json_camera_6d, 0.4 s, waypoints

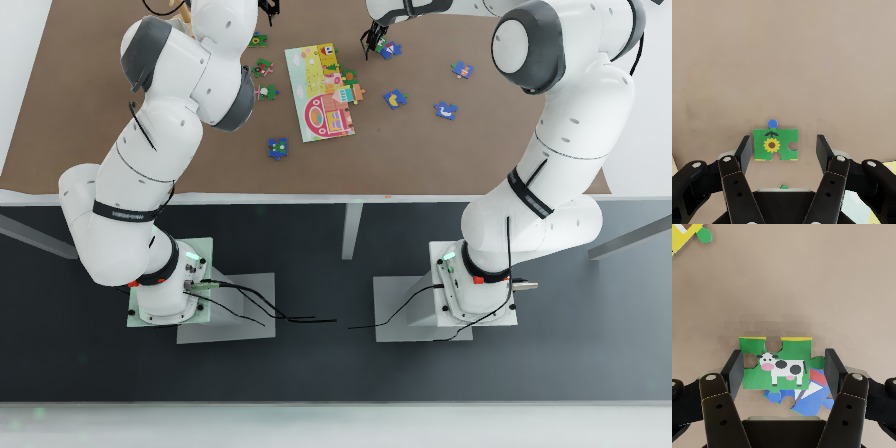R 120 -531 1116, -14 22 97, 52 -82 26, 64. L -224 -582 1125, -1 33 94, 100 -3 2, 68. Camera 913, 1 -33 -94
{"right": {"position": [0.120, -0.531, 1.116], "rotation": [-0.845, -0.534, -0.005, 0.515, -0.817, 0.258], "gripper": 0.064}, "left": {"position": [-0.224, -0.582, 1.125], "rotation": [-0.039, -0.944, 0.329, 0.999, -0.034, 0.022], "gripper": 0.068}}

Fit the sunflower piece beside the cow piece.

{"right": {"position": [0.080, -0.511, 1.106], "rotation": [-0.968, -0.102, -0.229, 0.031, -0.955, 0.295], "gripper": 0.054}, "left": {"position": [-0.224, -0.582, 1.125], "rotation": [-0.045, -0.943, 0.329, 0.999, -0.040, 0.024], "gripper": 0.068}}
